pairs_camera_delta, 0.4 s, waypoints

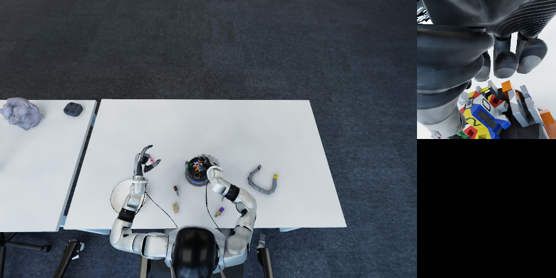R -42 123 1024, -86 13 50, 17 -84 52, 35, tips -39 71 131, -37 119 130, -32 75 77, -47 78 73, -57 81 60. L -234 68 917, 85 -46 24, -45 -89 -12, 60, tips 9 62 135, 6 137 131, 14 81 76, 29 84 75, 42 84 66. Camera 1121, 2 -48 -88

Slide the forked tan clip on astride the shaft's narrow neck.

R: position x=-1 y=-10 z=-7 rotation rx=+2.3 ry=-0.3 rz=+0.4 grip=+4 thumb thumb_x=+0 thumb_y=+0 thumb_z=+0 index index_x=+0 index_y=-1 index_z=+0 | L: position x=+0 y=+0 z=+0 rotation rx=+0.0 ry=+0.1 rz=+0.0 grip=+4 thumb thumb_x=+0 thumb_y=+1 thumb_z=+0 index index_x=+0 index_y=-1 index_z=+0 little little_x=+0 little_y=+0 little_z=+0
